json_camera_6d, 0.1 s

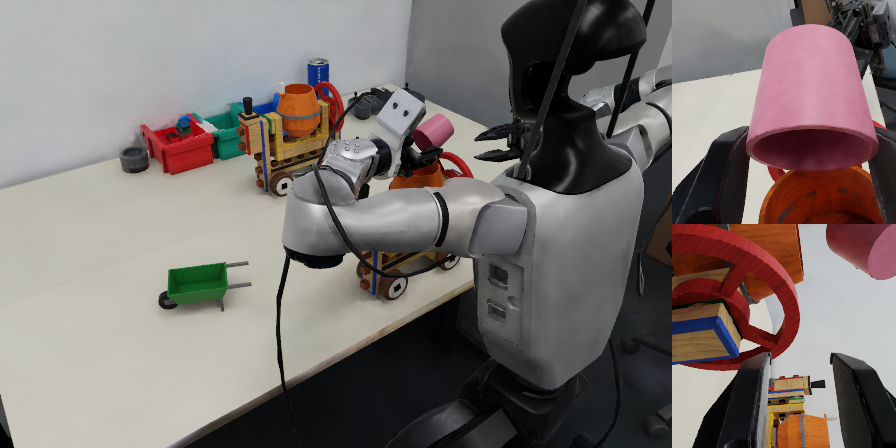R 237 -124 916, -96 22 -20, -11 -90 -43, 26. L 132 -122 839, 72 -28 64, 65 61 -46, 47. Camera 625, 0 -82 -57
{"right": {"position": [0.237, -0.124, 0.916], "rotation": [0.272, 0.387, -0.881, -0.113, -0.896, -0.429], "gripper": 0.026}, "left": {"position": [0.132, -0.122, 0.839], "rotation": [0.267, -0.742, -0.615, 0.646, 0.612, -0.457], "gripper": 0.047}}

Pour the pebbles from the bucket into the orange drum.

{"right": {"position": [0.238, -0.124, 0.916], "rotation": [0.273, 0.387, -0.881, -0.114, -0.896, -0.429], "gripper": 0.026}, "left": {"position": [0.132, -0.122, 0.839], "rotation": [0.267, -0.742, -0.615, 0.646, 0.612, -0.457], "gripper": 0.002}}
